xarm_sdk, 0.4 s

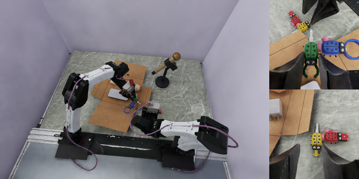R 198 -126 72, 92 -4 -40, -4 -100 -1, 40. L 253 -23 132, -48 -74 -46, -81 58 -9, 26. Camera -173 -46 924, 53 2 -85, 8 -100 2
right.set_servo_cartesian([197.9, -125.7, 72.2, -178.0, -66.4, -4.3])
right.set_gripper_position(390)
left.set_servo_cartesian([253.0, -23.0, 132.3, -168.5, -62.1, -136.1])
left.set_gripper_position(251)

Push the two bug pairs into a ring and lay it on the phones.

right.set_servo_cartesian([197.1, -140.4, 56.3, -183.6, -66.5, -1.0])
right.set_gripper_position(384)
left.set_servo_cartesian([241.6, -17.3, 131.5, -179.7, -65.6, -125.7])
left.set_gripper_position(0)
